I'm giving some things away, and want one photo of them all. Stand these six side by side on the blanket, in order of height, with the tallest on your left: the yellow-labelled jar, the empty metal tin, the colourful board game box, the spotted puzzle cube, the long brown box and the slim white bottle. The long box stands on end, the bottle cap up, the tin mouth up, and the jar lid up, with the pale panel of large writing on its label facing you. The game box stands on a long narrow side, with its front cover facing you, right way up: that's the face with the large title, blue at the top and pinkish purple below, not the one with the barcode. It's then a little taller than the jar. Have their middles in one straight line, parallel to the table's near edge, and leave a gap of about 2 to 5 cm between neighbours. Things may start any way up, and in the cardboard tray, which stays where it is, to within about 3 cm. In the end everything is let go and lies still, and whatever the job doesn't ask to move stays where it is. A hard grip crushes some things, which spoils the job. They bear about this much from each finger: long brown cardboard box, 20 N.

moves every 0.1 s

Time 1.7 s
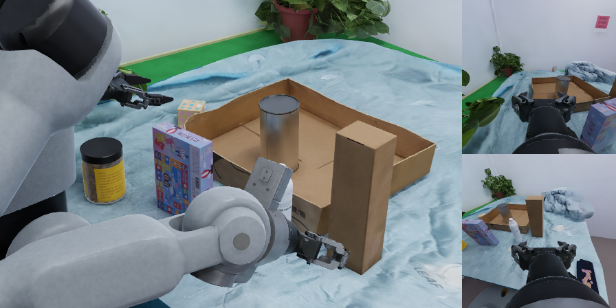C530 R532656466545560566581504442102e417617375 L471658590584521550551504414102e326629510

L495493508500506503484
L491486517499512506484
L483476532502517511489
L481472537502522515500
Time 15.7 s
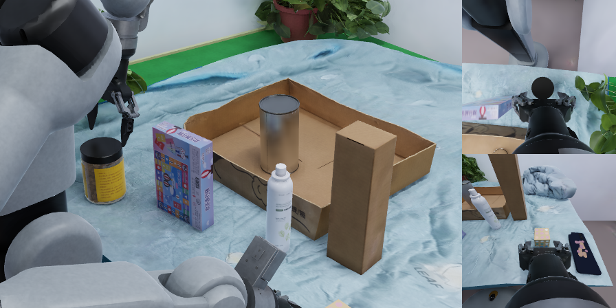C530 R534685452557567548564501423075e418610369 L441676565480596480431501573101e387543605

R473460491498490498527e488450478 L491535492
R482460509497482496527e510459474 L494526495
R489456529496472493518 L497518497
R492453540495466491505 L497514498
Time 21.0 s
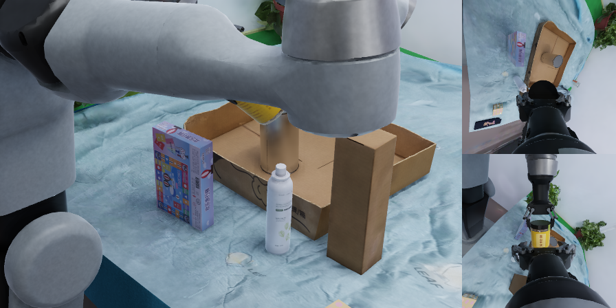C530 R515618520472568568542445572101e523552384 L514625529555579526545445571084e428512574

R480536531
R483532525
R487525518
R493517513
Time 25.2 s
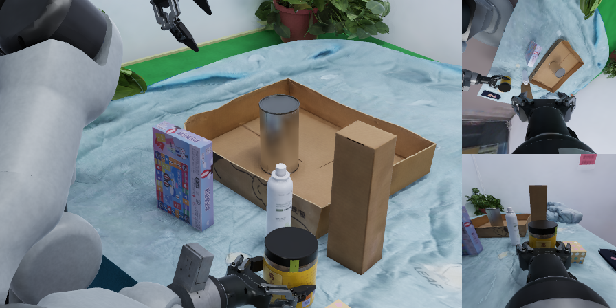C530 R528682480573530562565500424084e446612362 L497604534551585514522472593102e391501579

R501519501e490515511
R498514502e492510508 Le496492491
R498509501 Le496491490
R499507502 L500499502
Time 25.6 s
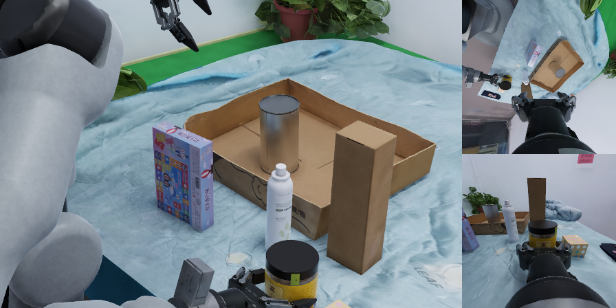C530 R528687480574529561564500423084e443616365 L497604534551585513522472593102e390500578

R498504502500499500519
R497503501499499501519
R496503501499500501517
R497502501500500500506 Le498495494
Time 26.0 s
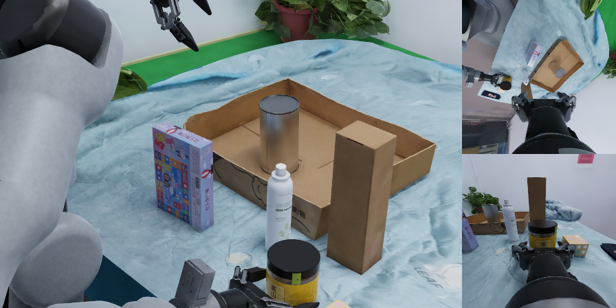C530 R529688481574529561564500423101e443616365 L497604534551585513522472593102e390499577

R497502501 Le498495495
R497502501
R497501501
hold
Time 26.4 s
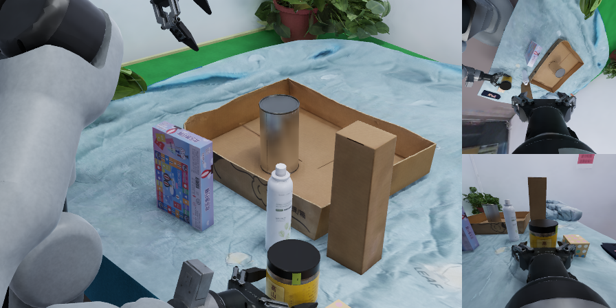C530 R528688481574529561564500423101e443616365 L497604534551585513522472593102e390499577

hold
hold
hold
R488496490 L508508497494504501473
R477492480 L516516495487508502473
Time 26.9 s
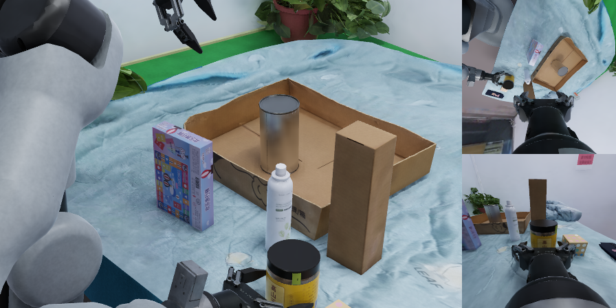C530 R525687478574529561564500423101e441613363 L499606532551586506528477593087e391502580

R463489469 L521526497485511503480
R456484462 L525530497486514503494e515534528
R465482469497498499500e478458485 L525534498490518503500e522525517
R480479479495496496500e483464489 L526534501495520501500
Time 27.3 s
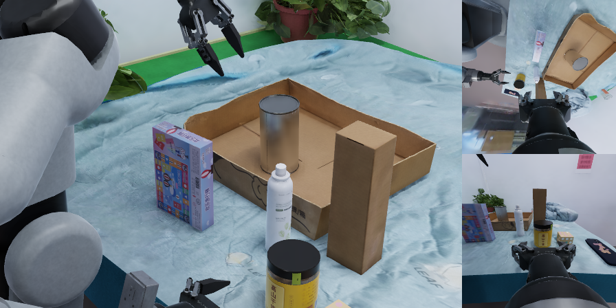C530 R510681466573529562566497425101e435598357 L509619528546586479552493585075e398515591

R504466495493492490500 L526538499497523500500
R519458507490489487500 L527540499497526500500
R535449519496494491500 L527542501495529500500e547526501
R540448526503499498500e517495496 L528543502494531499500e553530496
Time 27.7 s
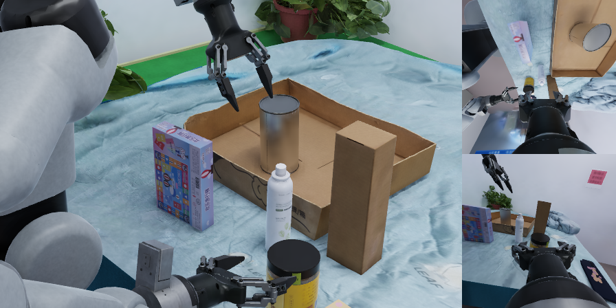C530 R518666469570527566571483432101e440590353 L517635523532584456584497554075e415527593

R540449533507503503500e512508501 L525543507494530499500
R540452535509506506500 L523540507494529498500
R530460533506502503500 L519529510495521498500
R521468527501498498500 L514520511497515499500
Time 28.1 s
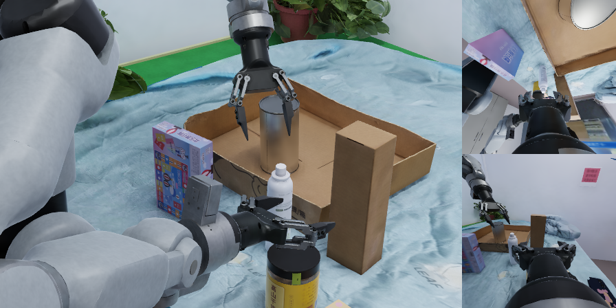C530 R532650481571526565569492428101e446595354 L520649522511579440599499517075e433542590

R511484514 L509508508499507499500
R504492505 L507502504
L503499501
L502499500
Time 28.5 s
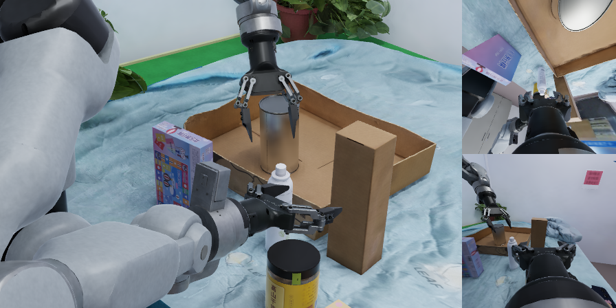C530 R534647484571525566569491429101e449597354 L522651524510579439599498513075e436545589

hold
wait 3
R510489515503500501500 L501511491
R519479529506499502500 L502522481
R521472534508498501500 L501532472
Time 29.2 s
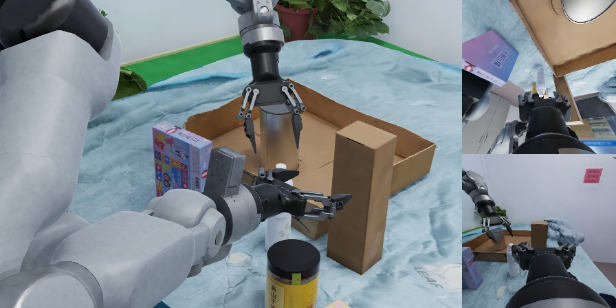C530 R539642490570524567570497428101e453602356 L524656519511579439599497514075e438548588

R518476530507498501500 L502535470
R510485518504499500500 L501530476
R503494506e500508504 L501523484e507522498
L502516490e503519501
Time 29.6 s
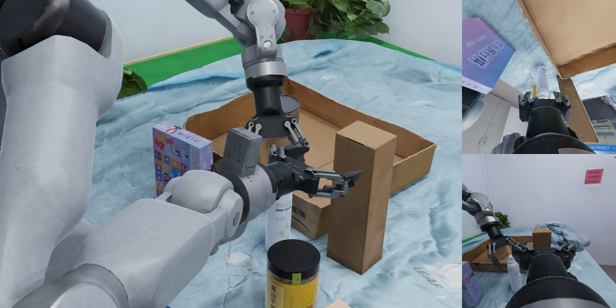C530 R542637496569521569571501429101e457608359 L524667510510579439599498513075e444556585

L502510490
L502505496500500500460
L500502498500500500460
L500500500500500500460
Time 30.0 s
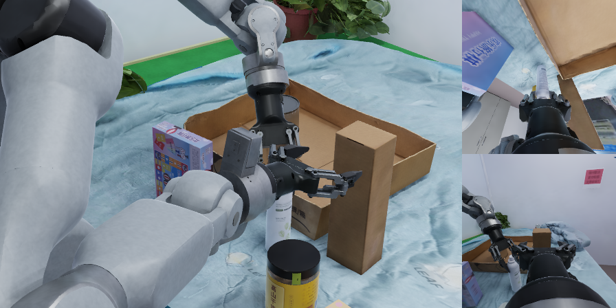C530 R542637496569521569571501429101e456608359 L525669508510579439599498514044e444558585

L500500500500500500460
L500495500500500500460
L499490500500500500460
L500479500500500500460e492492506
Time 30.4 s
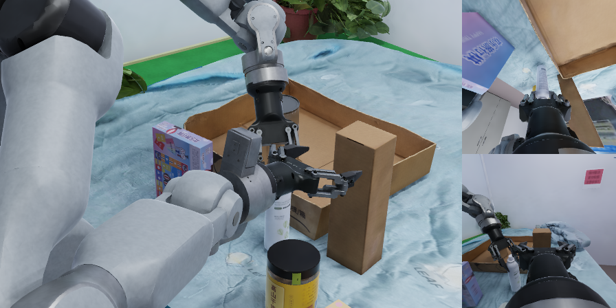C530 R542637496569521569571501429101e456608359 L524667508510579440599499514044e444557585

L501470500e490489507
L502471499
L501477499
L499488499
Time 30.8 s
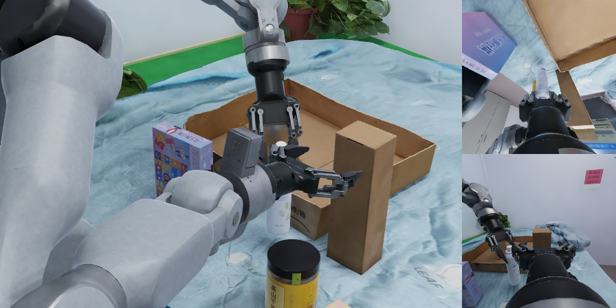C530 R542637496569521569571501429101e456608359 L525658508510579440599498514044e441553587

L500494500
L500498500
L500498500
L500498500
L501498500
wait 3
L494494512500499501490
L487488523500498502490
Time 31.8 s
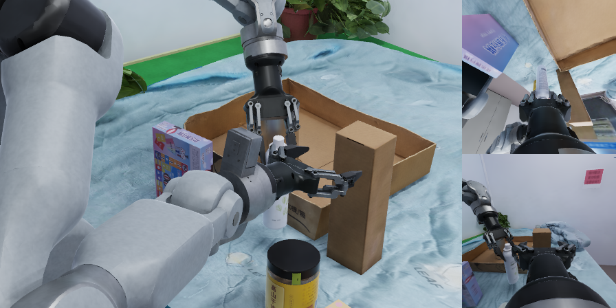C530 R542637496569521569571501429101e456608359 L523655511510579439599499515044e438551589

L479482540501496504490
L471479547502495506490
L465483551505495503490
L460487549508497501490
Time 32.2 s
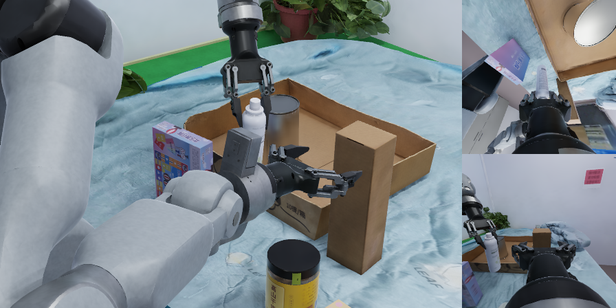C530 R542637496569521569571501429101e456608359 L512647532510582444598503522044e423542596

L452494546511498501490
L451496544513499500490
L447499541510496498490e445474505
L446500538507493497490e437481505
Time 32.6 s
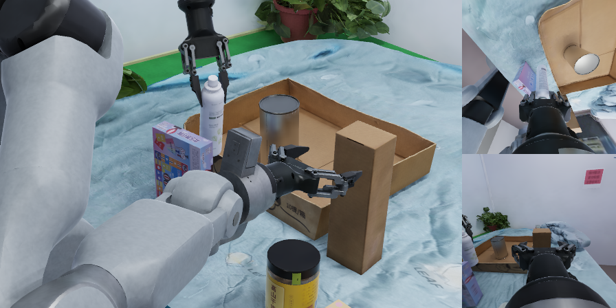C530 R542637496569521569571501429101e456608359 L496646550514589458596497526044e404532599

L441505533500488497490
L442506525493484495490
L445516509490483496490
L453521492489484496490
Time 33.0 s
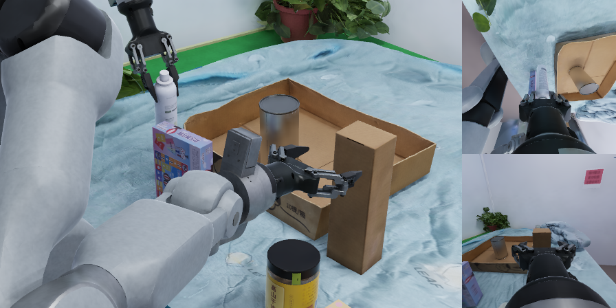C530 R542637496569521569571501429101e456608359 L472649563531585457586494550044e366540602

L459528477490488498490
L464534470490490498490
L477532476493494499490
L487530486496498501490
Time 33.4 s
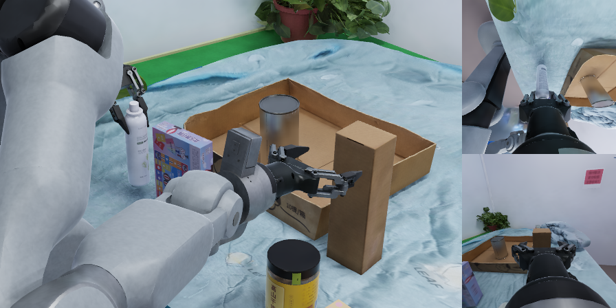C530 R542637496569521569571501429101e456608359 L461661555539579452579498562044e351552600

L497520496
L498516499
L500512500
L499510500
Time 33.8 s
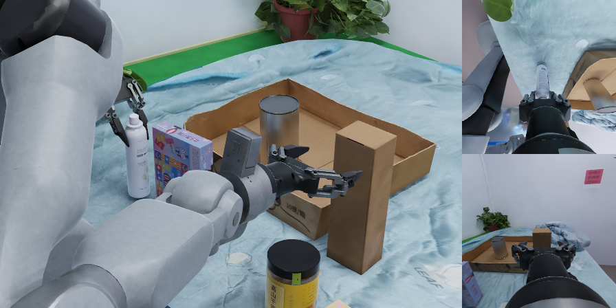C530 R542637496569521569571501429101e456608359 L460667554539579452579499561044e355552602

L499505500
L499502499
L499501499500500500522
L499501499500500500522
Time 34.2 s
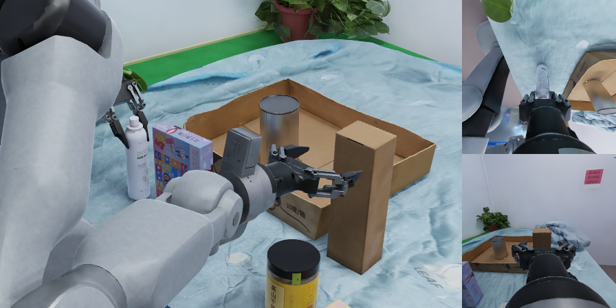C530 R542637496569521569571501429101e456608359 L460668554539579452579499562052e356552602

L499501499500500500519
L499501499500500500506
hold
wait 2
R510502510 L494491506
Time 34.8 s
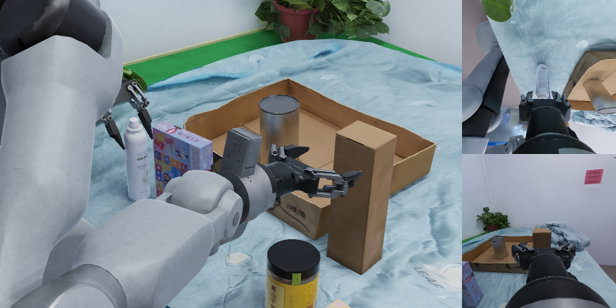C530 R543638497569521569571500429101e457610360 L460667555539579452579499561064e353553601

R519504519 L489481512
R526504525 L486470520
R528505527 L483463524
R524504523 L494466526500495500500
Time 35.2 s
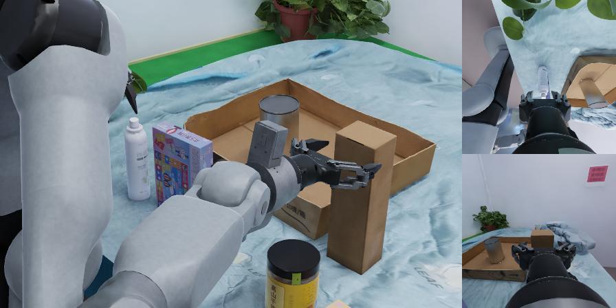C530 R553640506569521569571500429101e465620368 L453656563538579452578500562064e336562594

R518503518 L506471526499491501500
R512503513 L521478529498486504500
R509502509 L533484531496480506500
R505502505500500500495e500507507 L538492535496475508500
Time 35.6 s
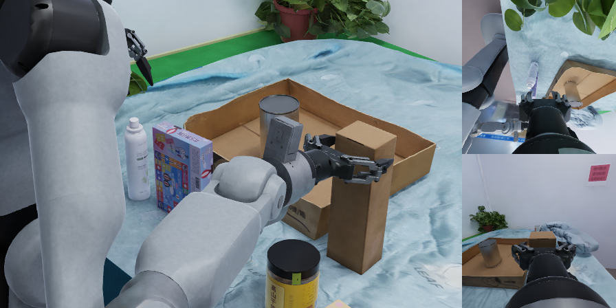C530 R558641511569521569571500429101e469625373 L464647575545579458560508579064e339558595

R501501502500500500495e497505504 L543496535495471507500
R500500501500500500490 L544495533494469503500
R501499500500500500490 L544494530493467500500
R500499500500500500490 L539496525493467498500e515496506
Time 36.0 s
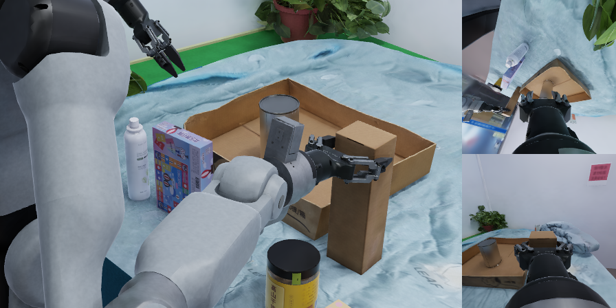C530 R558641511569521569571500429090e469626374 L484644592559577476515519597064e350550599

R500500500500500500490 L538495521495469496500
R500500500500500500490 L539496520495471498500
R500500500500500500490 L542495520494472500500
R500500500500500500490 L546494524495473502500
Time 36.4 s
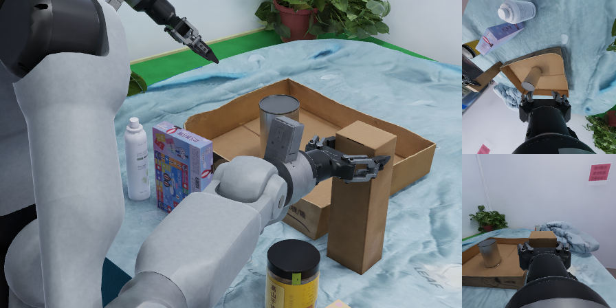C530 R558641511569521569571500429077e469626374 L501642603567575499471527592064e364545603

R500500500500500500490 L548496527495473504500
R500495500500500500490 L553495530495472505500
R500490500500500500490 L556494532494472506500
R500478500500500500490 L555492531493471507500
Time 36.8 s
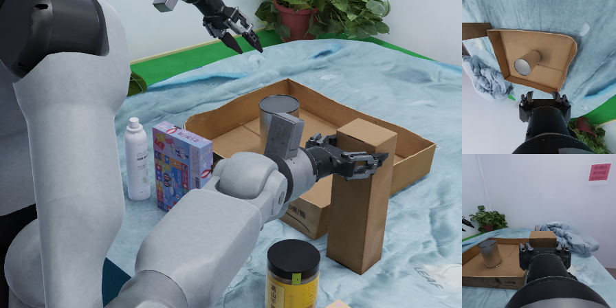C530 R558639511569522569571500429072e469626374 L520642616555582517433531568064e393540603

R500470500501500500490 L554490531493469508500
R500469501501499499495 L540490519492472509500
R500476501500500499495 L527489509492475509500
R500486501500500499495e499502502 L517491505494479507500
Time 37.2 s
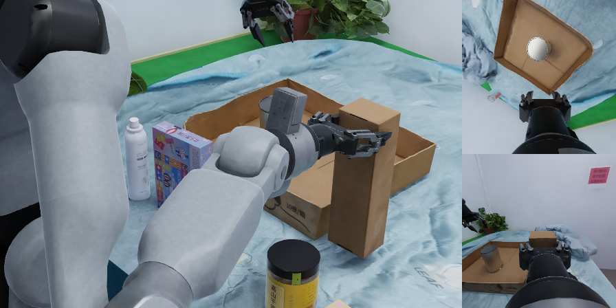C530 R558630511569522569571500429072e471625373 L531641621534591525409525533064e419539597

R499493501501500499505 L515492502495483505500
R500498500 L508496502497491503500
L505497503
hold
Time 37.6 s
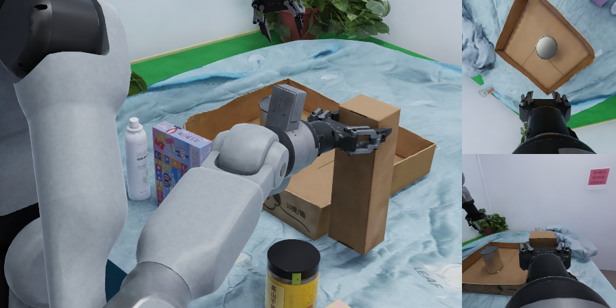C530 R558629511569521569571500429072e470626374 L533639622528593525405522522064e426540593

hold
hold
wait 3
R493490505497496496500 L497505483496499503538
R485480511494492491500 L494510467492498506538
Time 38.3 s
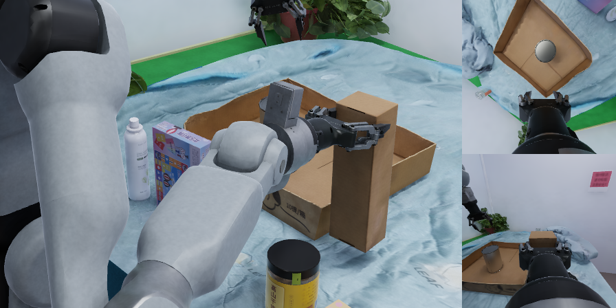C530 R556626512568520571573495432072e472624373 L532641617524595521404520520084e428541593

R475468519493487487500 L494513452490497508527
R468463524493484485500 L492514446488496510509
R460465531502481489500 L494512454490497508500
R454470535511479496500 L497508468493497506500
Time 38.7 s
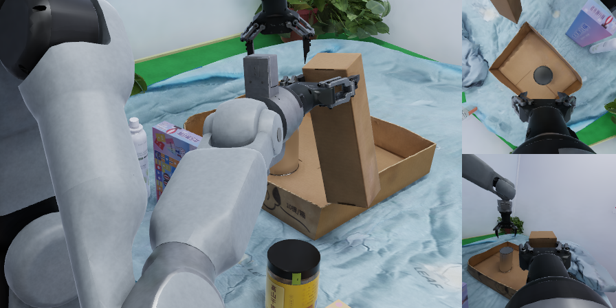C530 R540612524551510585585481451073e480618371 L528647597511599507401510513101e434543590

R452478536516478502500e498514511 L498504485496498503500
R453481536519478504500e496525520 L502500496
R455485536519479505500
R454488537518479505500
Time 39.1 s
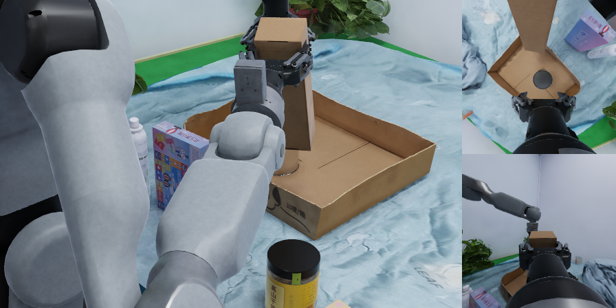C530 R518602538520486597598494479072e480627378 L527648595509599505401508512101e436544589

R452493537515481503500
R450497537512482501500e497533542
R448502536508483498500e497530542
R449505536506485496500
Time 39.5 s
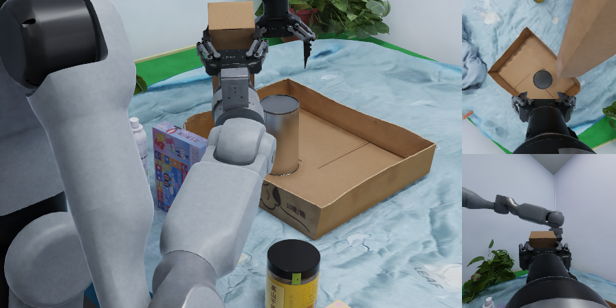C530 R496601552494470595600495505072e480639394 L528648595509599505401508512101e436544589

R447511535502487494500
R447515534499488493500 Le501495497
R446517532497488493500 Le501495497
R446519531495489492500e500512534
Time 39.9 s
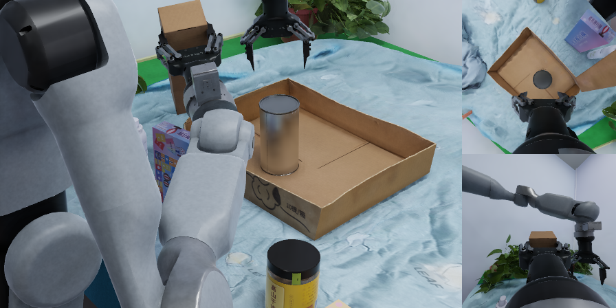C530 R474607565474474593596484522072e482645408 L527648595509599505401508511101e436543589

R445523529492488492500e500510533
R446524527490487494500
R447529523484485496500
R447533519479483497500
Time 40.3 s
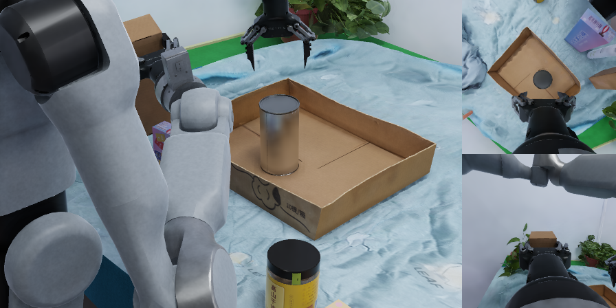C530 R451620575454496589588484545072e485647422 L527648595509599505401508511101e436543588

R452534513477483498500
R457537510475484500500
R472533507483489500500
R486528505492494500500
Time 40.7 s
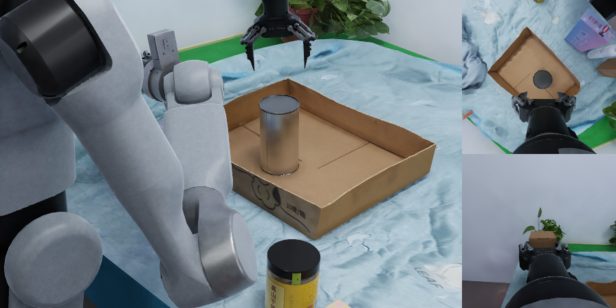C530 R436633579438519576578498563072e492646435 L527648595509599505401508511101e436543588

R496525502496498500500
R499519500
R500514499
R500514499e505497498
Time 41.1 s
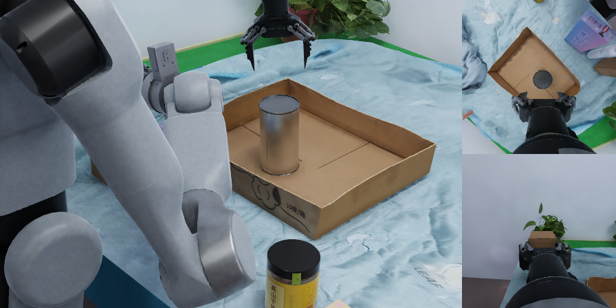C530 R435639579437520575577499564072e491646435 L527648595509599505401508511101e436543588

R501509500e507497499
R501504500
R501501500499500500524
R501501499499500500524
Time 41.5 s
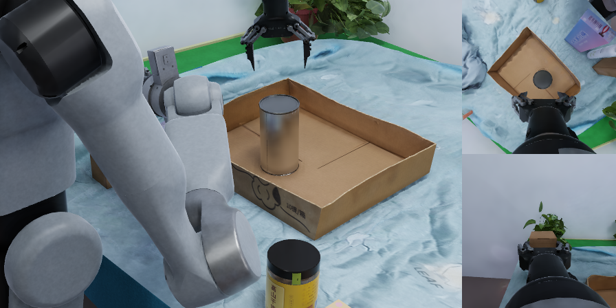C530 R435641579437521575577499564084e493645435 L527648595509599505401508511101e436543588

R501501499500500500518
R501501500500500501505
hold
hold
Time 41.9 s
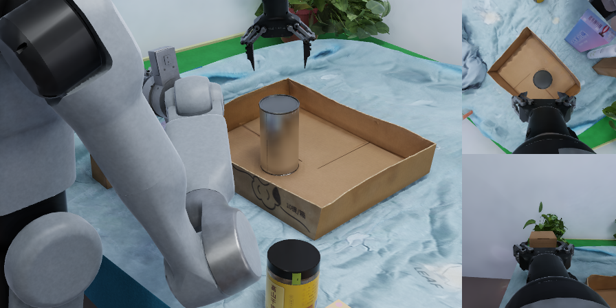C530 R435641579437521575577500564095e493645434 L527648595509599505401508511101e436543588

hold
hold
R510497488
R520495476
R534492462500500499500
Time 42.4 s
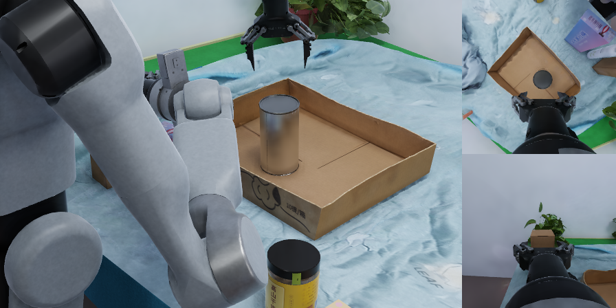C530 R441640572437521575576501565095e496643428 L527648595509599505401508511101e436543588

R540489452500499498500
R548497451499493494495
R549505453498487492495e529474478
R559515463493492489490e527475484
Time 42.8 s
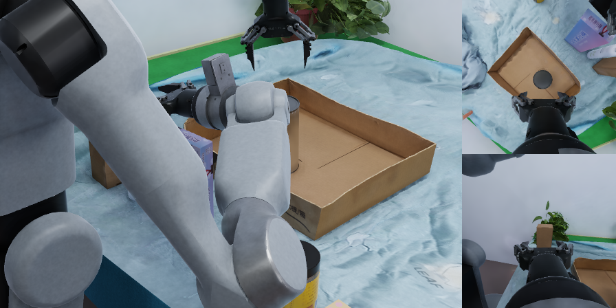C530 R458640551430528565567498574091e506633414 L527648595509599505401508511101e436543588

R562522469488498488490
R558523465488500484490
R556523461489501481490
R548524460488501484490
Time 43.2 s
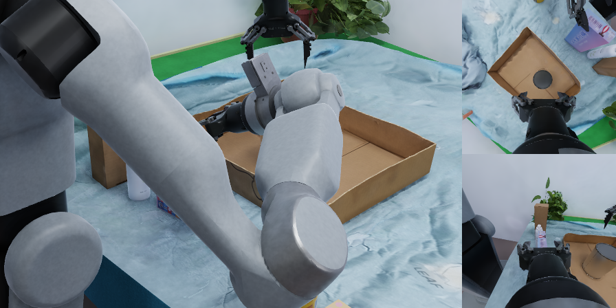C530 R481651536438554557566496575078e515622406 L527648595509599505401508511101e436543588

R543527462488501488490
R532525471490501493490e504486487
R525522479492501496491e503491493
R513511490496501498494
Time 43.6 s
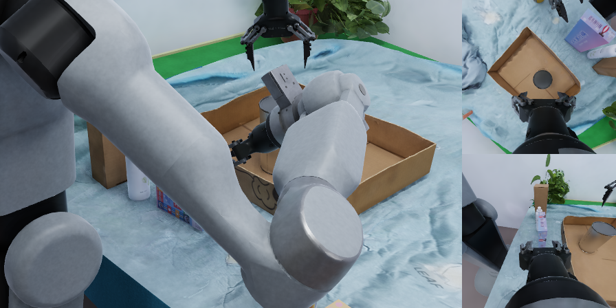C530 R492660525444566550567500574066e517616400 L527648595509599505401508511101e436543588

R506504497
hold
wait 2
R491510509
R481521518500499500500
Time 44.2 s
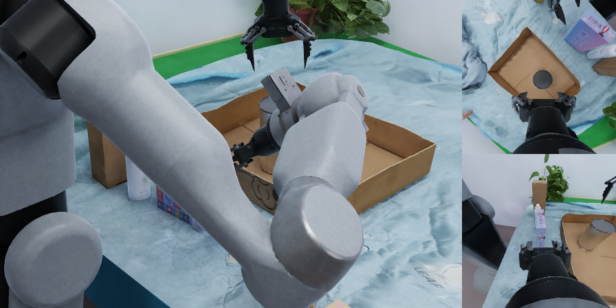C530 R491663527446567550567499574064e517617402 L527648595509599505401508511101e436543588

R470529523
R470533525
R474527520
R480521515
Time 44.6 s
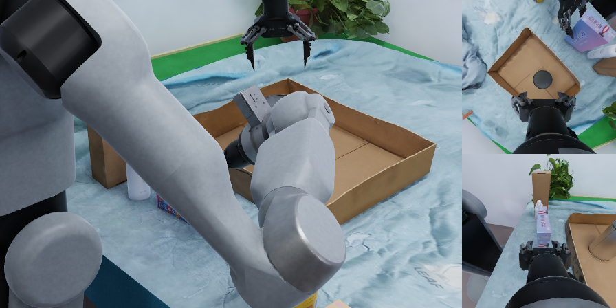C530 R481674536445567549566500575064e514624410 L527648595509599505401508511101e436543588

R487515511
R489511508
R495506504500500500460
R498503501500500500460
